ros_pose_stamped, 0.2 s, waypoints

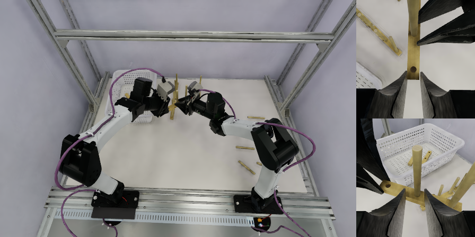R 395 47 215, 51 86 -3, 86 -51 -2, 26. L 363 102 202, 52 -61 -59, -76 -65 -1, 18. Camera -181 15 928, 56 3 -83, 4 -100 -1
right_pose: {position: {x: 0.3947, y: 0.0471, z: 0.2150}, orientation: {x: -0.626, y: -0.349, z: -0.603, w: 0.349}}
right_gripper: {position: 0.0255}
left_pose: {position: {x: 0.3629, y: 0.1016, z: 0.2018}, orientation: {x: 0.808, y: -0.377, z: 0.413, w: 0.188}}
left_gripper: {position: 0.0175}

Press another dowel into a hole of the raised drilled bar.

right_pose: {position: {x: 0.3892, y: 0.0378, z: 0.2194}, orientation: {x: -0.620, y: -0.346, z: -0.611, w: 0.350}}
right_gripper: {position: 0.0261}
left_pose: {position: {x: 0.3614, y: 0.1018, z: 0.1948}, orientation: {x: 0.813, y: -0.376, z: 0.401, w: 0.190}}
left_gripper: {position: 0.0000}
